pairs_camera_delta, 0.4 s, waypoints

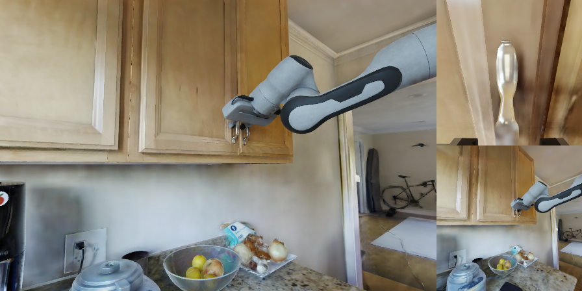R 69 -69 753, -55 55 62, 77 7 63, 41. Camera 463, 0 -100 9

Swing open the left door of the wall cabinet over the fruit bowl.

position x=+1 y=+2 z=-1 rotation rx=-0.3 ry=+0.3 rz=-0.9 grip=+1
